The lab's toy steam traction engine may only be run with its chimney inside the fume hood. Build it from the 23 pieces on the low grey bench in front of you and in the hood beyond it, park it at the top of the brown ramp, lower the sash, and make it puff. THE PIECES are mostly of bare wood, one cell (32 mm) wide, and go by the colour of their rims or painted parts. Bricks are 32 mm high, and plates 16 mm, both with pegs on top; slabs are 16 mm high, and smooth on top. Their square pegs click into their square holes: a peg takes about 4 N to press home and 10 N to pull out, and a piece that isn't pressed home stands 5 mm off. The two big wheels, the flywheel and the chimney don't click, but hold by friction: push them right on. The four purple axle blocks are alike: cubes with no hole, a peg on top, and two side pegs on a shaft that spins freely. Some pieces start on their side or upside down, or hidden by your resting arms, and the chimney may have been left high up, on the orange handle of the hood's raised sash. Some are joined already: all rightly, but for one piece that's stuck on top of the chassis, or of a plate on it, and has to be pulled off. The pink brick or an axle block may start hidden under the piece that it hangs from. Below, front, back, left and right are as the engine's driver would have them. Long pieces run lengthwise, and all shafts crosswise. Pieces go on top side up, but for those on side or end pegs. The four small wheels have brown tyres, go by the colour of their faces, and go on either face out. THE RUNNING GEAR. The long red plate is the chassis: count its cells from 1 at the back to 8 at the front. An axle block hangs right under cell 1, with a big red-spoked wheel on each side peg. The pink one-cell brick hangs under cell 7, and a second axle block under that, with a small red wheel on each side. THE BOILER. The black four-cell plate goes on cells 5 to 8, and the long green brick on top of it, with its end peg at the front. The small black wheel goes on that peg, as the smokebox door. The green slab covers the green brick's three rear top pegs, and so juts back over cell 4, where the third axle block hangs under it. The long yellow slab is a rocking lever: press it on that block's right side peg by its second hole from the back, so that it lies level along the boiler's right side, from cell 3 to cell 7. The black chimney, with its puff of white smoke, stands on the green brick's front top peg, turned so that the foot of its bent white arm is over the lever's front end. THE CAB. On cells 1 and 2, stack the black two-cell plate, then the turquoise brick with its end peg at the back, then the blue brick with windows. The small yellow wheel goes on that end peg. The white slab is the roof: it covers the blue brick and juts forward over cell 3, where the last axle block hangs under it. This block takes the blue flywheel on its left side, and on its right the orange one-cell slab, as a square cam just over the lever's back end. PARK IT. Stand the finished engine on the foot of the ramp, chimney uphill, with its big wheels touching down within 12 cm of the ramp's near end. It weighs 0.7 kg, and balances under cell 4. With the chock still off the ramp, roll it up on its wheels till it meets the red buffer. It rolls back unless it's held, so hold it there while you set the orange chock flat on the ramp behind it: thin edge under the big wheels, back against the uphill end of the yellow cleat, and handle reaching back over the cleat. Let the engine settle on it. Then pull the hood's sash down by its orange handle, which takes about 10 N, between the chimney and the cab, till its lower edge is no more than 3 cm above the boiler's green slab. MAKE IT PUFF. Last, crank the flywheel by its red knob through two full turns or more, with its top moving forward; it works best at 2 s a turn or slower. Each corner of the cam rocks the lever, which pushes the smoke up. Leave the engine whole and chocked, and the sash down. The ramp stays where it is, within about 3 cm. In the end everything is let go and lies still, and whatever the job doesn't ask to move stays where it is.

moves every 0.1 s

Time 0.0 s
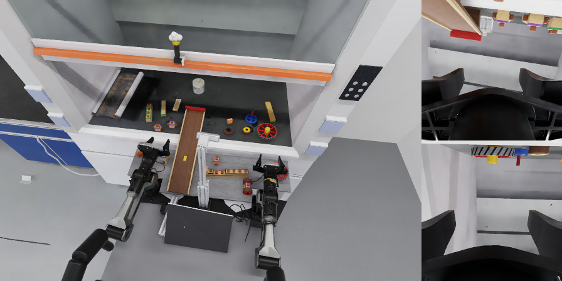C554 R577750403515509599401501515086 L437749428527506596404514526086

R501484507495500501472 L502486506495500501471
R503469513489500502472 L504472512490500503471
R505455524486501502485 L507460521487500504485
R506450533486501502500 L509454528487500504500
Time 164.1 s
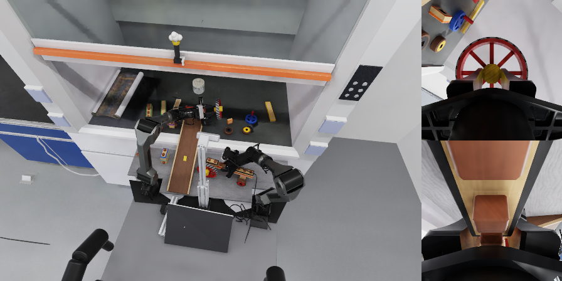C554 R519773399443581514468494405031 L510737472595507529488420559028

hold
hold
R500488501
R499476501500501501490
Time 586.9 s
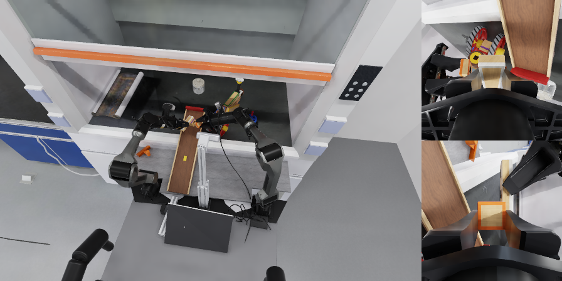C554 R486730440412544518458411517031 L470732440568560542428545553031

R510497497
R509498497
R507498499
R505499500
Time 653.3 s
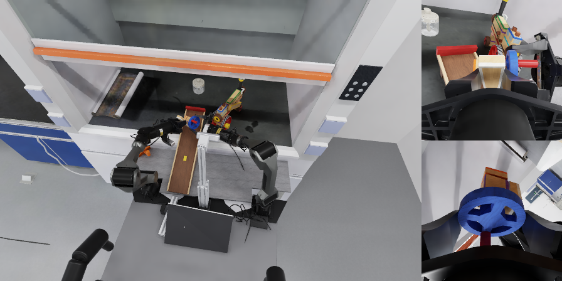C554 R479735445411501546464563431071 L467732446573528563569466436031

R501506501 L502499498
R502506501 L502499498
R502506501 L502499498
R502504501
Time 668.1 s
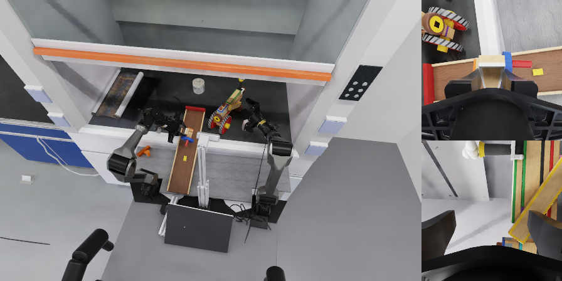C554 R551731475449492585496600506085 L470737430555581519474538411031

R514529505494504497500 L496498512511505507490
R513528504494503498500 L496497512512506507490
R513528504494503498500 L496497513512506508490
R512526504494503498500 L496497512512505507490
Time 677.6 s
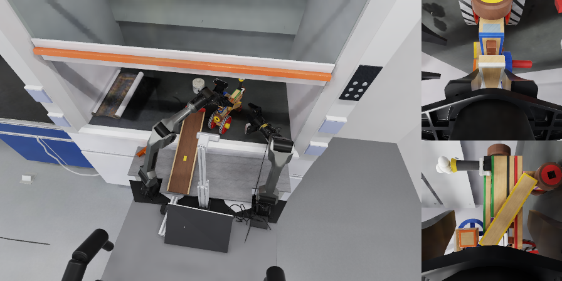C554 R556743476452501588500600499085 L520726476537573558415501553031

L500507497496501502490
L500506497497501501490
L500506497497500501490
L500506497497500501490
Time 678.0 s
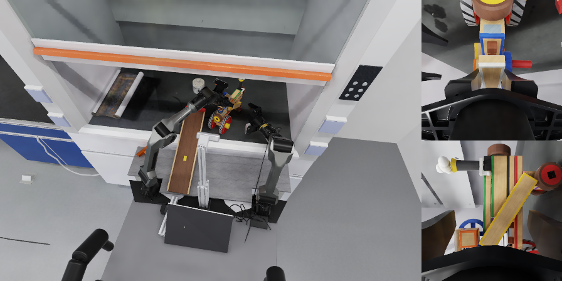C554 R556743476452501588500600499085 L521727475537573557415501553031

L499506497
L500504498
L500502499
hold
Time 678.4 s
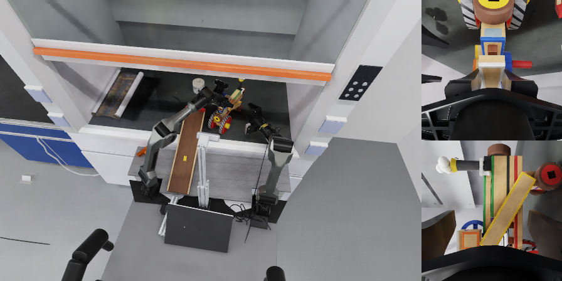C554 R556743476452501588500600499085 L520727475537574556415502553031

hold
hold
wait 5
L499500500500501501490
L499501499499501502490
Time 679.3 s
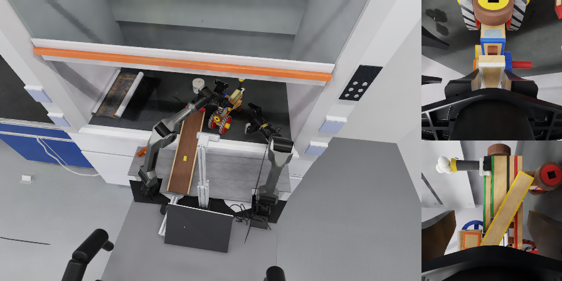C554 R556743476452501588500600499085 L520728475537575555416502554031

L498502499
L498502499498500501490
L498503499
L498503499
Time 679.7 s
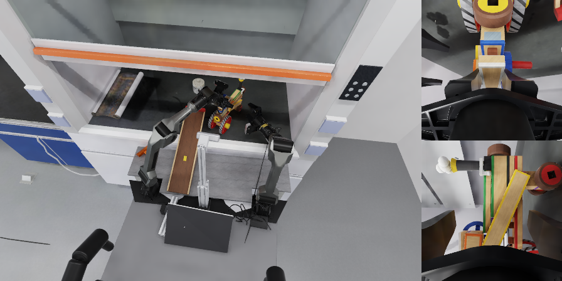C554 R556743476452501588500600499085 L520728474536576554416502554031

L499503499
L499504500
L499505500
L499506499
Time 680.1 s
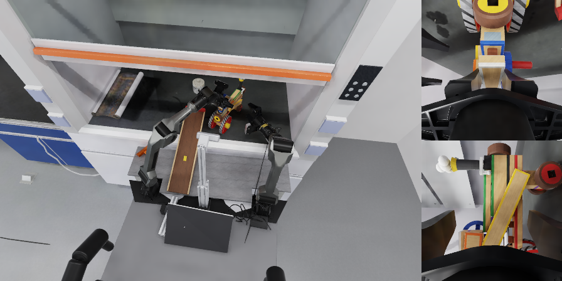C554 R556743476452501588500600499085 L520728475537575554416502554031

L499506499
L498507499
L498508499
L498509498
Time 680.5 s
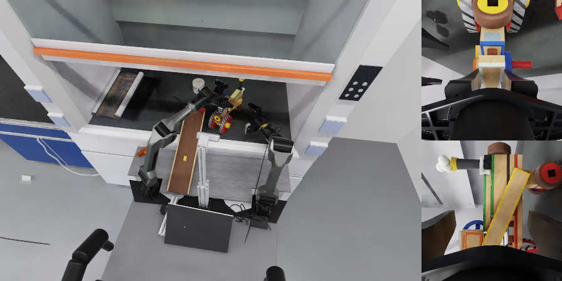C554 R556743476452501588500600499085 L520728475537575555416502554031

L499510498
L498511499498500502490
L498512499498500503490
L498513499498500503490
L498513498498500502490
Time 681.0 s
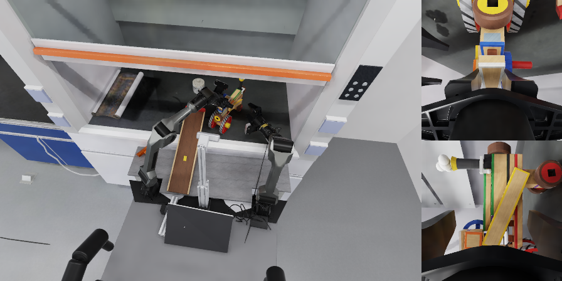C554 R556743476452501588500600499085 L520729475538574555416502554031

L498513498498499502490
L498513498497499503490
L497512498497499503490
L497512499497499503490
L497512499497499503490
L497511498497499503490
L497511498498499503490
L497510499498499503490
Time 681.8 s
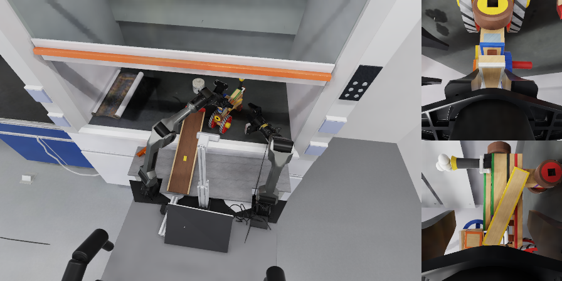C554 R556743476452501588500600499085 L521729475538574556416502554031

L497510499498499503490
L497509499498500502490
L498509499498500502490
L498508499498500502490
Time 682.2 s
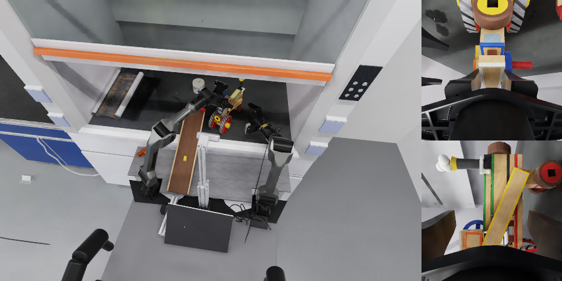C554 R556743476452501588500600499085 L520729475538574556416502554031

L499508499
L499508499
L499508499
L499507499
L499508499
L499508499
L499508499
L499508499
L499508499
L499508499
L499507499497500502490
L499506498496500503490
L499505498496500503490
L498504499496500503490
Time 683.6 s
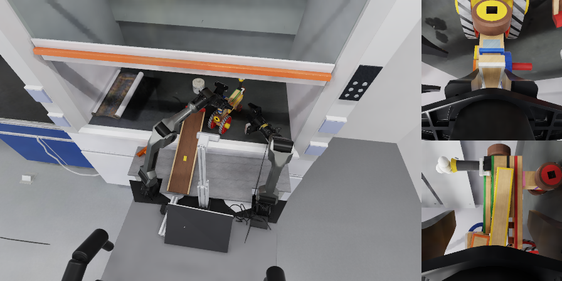C554 R556743476452501588500600499085 L519731474534578553416501554031

L500497500498501501490
L501495502499501500490
L501495502
L501496502
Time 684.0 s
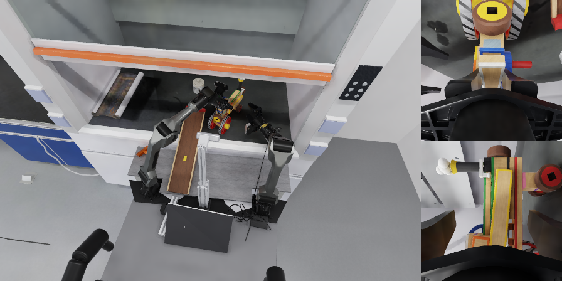C554 R556743476452501588500600499085 L519731473533579551416501554031

L502497503
L502498503
L502498503
L502497502
L502498502
L502498503
L502497503
L502498502
L501498502
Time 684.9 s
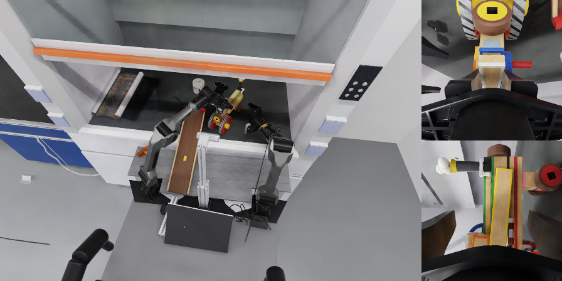C554 R556743476452501588500600499085 L519731474534579551416501554031

L501498501
L501498501
L501498501
L501498501
L501498501
L501498501
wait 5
L500502500
L500506500
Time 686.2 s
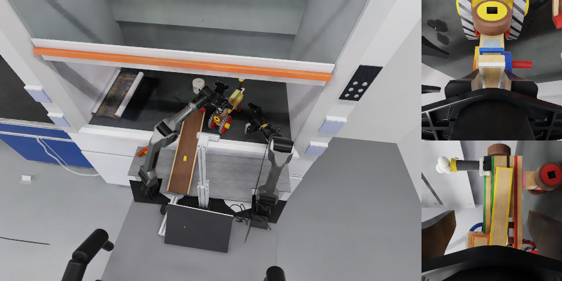C554 R556743476452501588500600499085 L520731474534579551416502554031

L499514499499499502490
L497522496496499504490
L495533493493499508490
L493544491490499510490
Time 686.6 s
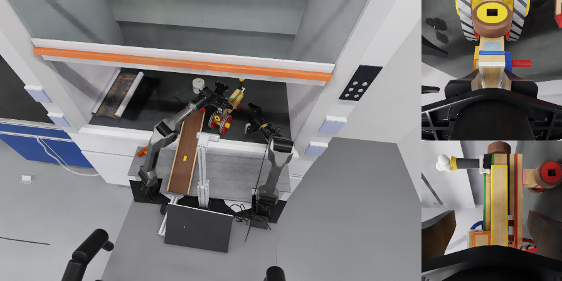C554 R556743476452501588500600499085 L520732475535578552416502554031

L491551489488499512490
L489559487486498514490
L490557488485498514490
L491555488485498515490
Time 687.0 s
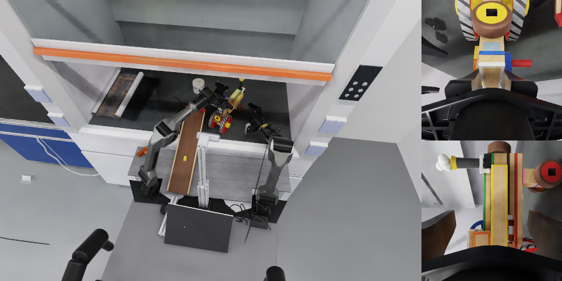C554 R556743476452501588500600499085 L520732475535578552416501554031

L490555488487498513490
L489556486489498512490
L491543489491498509490
L494528493493498507490
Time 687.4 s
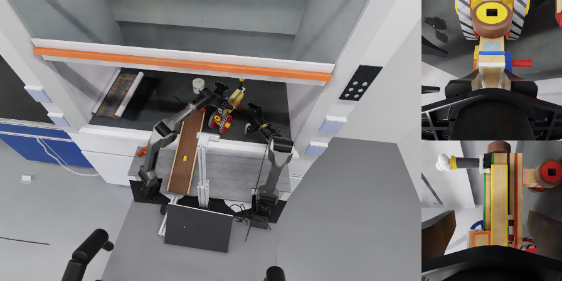C554 R556743476452501588500600499085 L520732475536577553416501555031

L495519495494499505490
L497509496497499503490
L498505496498499502490
L497502496498499501490
L498503496
L498504496
L498504496
L498504496
L497504496
L498503496
L498503496
L498503496
L498503497
L498503498
L498502499
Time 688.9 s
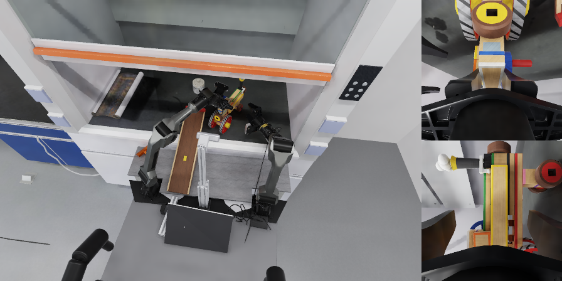C554 R556743476452501588500600499085 L520732475535577553416501555031

L498502499
L498502499
L499502499
L499502499
L499502499
L499502500
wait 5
L500501500500500501517
L500501500500500500517
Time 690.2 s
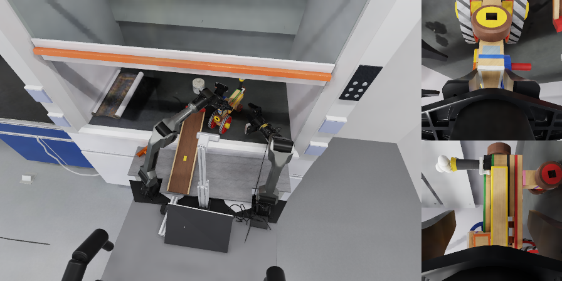C554 R556743476452501588500600499085 L518736473531581549415500553040

L502499501501500500512
L509478506507502494500
L510468507509502492500
L508471506508502493500
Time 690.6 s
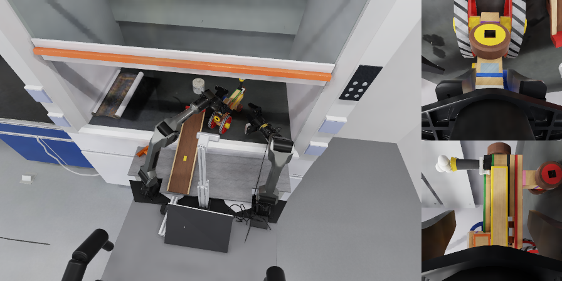C554 R556743476452501588500600499085 L518739474530583548415500552047

L504478504506502495500
R490500506497493499500 L499474497505502496500
R480501513495486497500 L495470491504501497500
R476504517492483495500 L489468482502503497500
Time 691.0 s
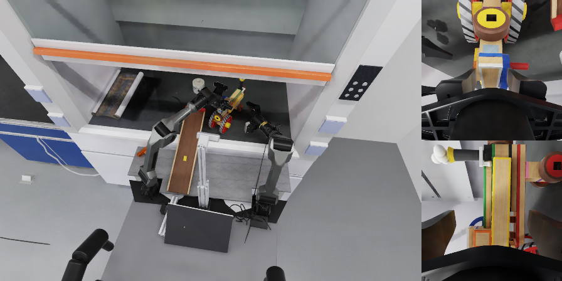C554 R553742479444503583502600498085 L518729473535578552416502554047

R477509518490483493500 L485469475499506498500
R484509513491489494500 L488481478498506500500
R488508512493493495500 L486496473495509502500
R490507513494496496500 L482507468493511503500
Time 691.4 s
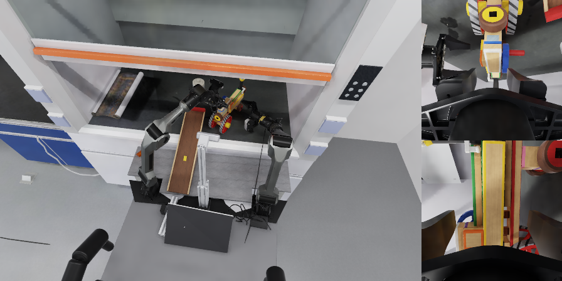C554 R548745483433513573509599491085 L513720465541576550420503560047

R490506515495497496500 L479511462491513504500
R493504512496499497500 L486509473493510503500
R494502511497501498500 L482514476493510504500
R494500512498502499500 L477522476493512506500
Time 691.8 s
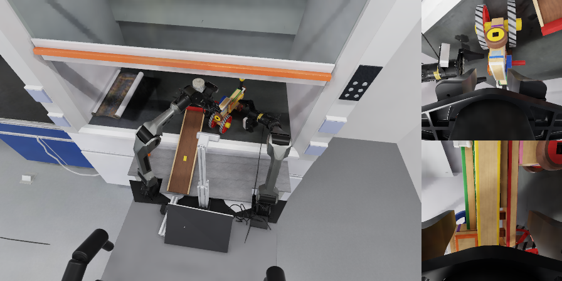C554 R544746486430517569512599488085 L506719456544579541428504569047

R494499513499503499500 L471527474493514507500
R496499511499504499500 L470530485495513509500
R499498508499504500500 L469533497497511511500
R501497506499504500500 L469536505498509513500
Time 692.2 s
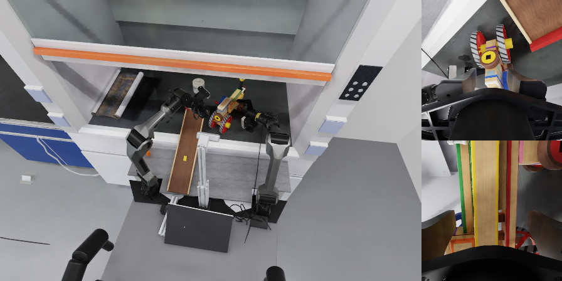C554 R542747487430518569513598488085 L494725453542583536437498578047

R502496506500504500500 L479531504497506510500
R503495506500504500500 L479530506497506511500
R503496506500504500500 L475532510498506512500
R502495505500503500500 L469535512498507514500
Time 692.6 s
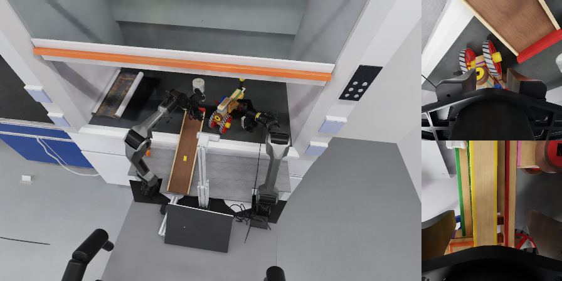C554 R543748488431519570514598487085 L485730456535587536443489581047

R501495503 L476531509497505512500
R501496502 L476530507496506512500
R500496500 L472532507496506512500
R500497500 L466537507495508514500
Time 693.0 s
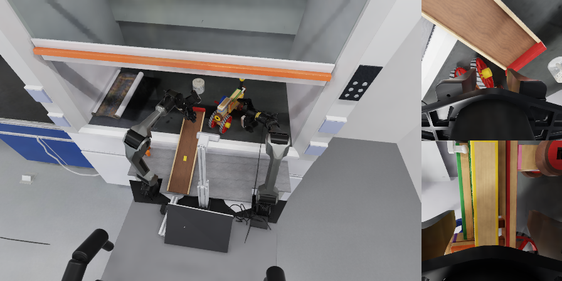C554 R543747489432519571513598486085 L476736460526590536450481585047

R500497500 L474532504495506511500
R500497499 L474531502494506511500
R500498499 L470532502494507512500
L465535501493508514500
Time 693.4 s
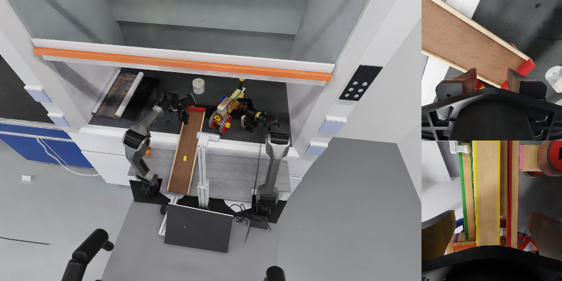C554 R543747489432519571513598487085 L466741462518592534460475588047

L472530500493506511500
L472530497492506510500
L468533495491507511500
L463536494490509513500
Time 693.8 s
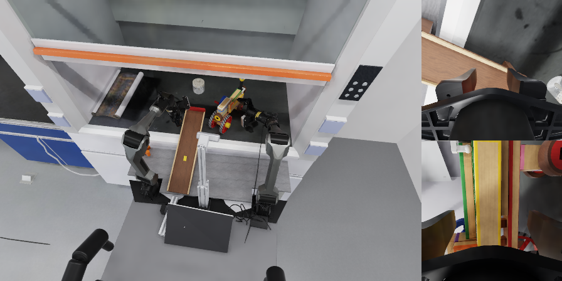C554 R543747489432519571513598487085 L455747463511594532470473591047

L472531494491507510500
L471530491490507510500
L468532488488508510500
L462535486487509512500
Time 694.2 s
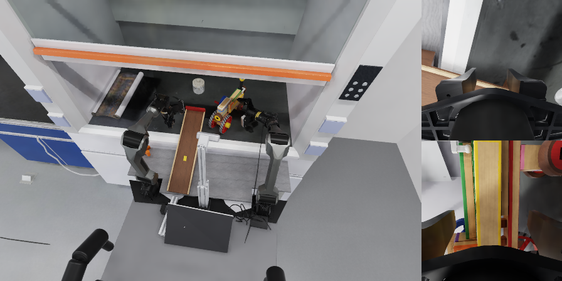C554 R543747489432518571513598487085 L445752462503596528481473594047

L472530487488506509500
L472530484487507508500
L468531481486508508500
L463534477484510510500
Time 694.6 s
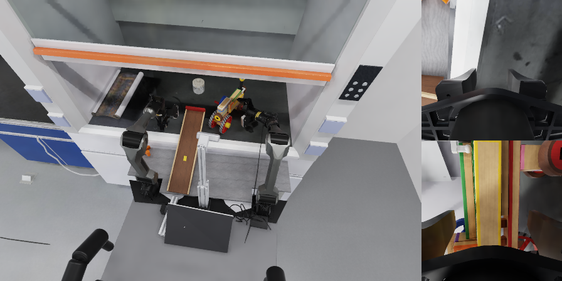C554 R543747489432518571513598487085 L435756460497597523492476597047

L462534472483511510500
L464532467483512509500
L467530466483512508500
L472527459483513506500
